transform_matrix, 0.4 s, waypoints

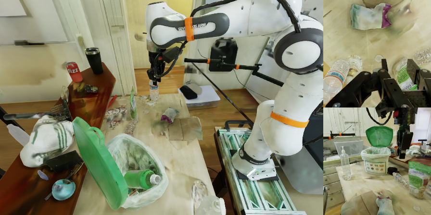R 502 -262 286, 0 5 -100, 48 87 4, 37. Camera 455 408 727, 2 -73 -68, -100 -3 0
matrix: -0.876 0.483 -0.001 0.502 0.482 0.875 0.047 -0.262 0.024 0.041 -0.999 0.286; gripper: 0.037

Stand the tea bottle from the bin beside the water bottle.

matrix: -0.882 0.469 0.038 0.490 0.470 0.879 0.074 -0.092 0.001 0.083 -0.997 0.274; gripper: 0.038
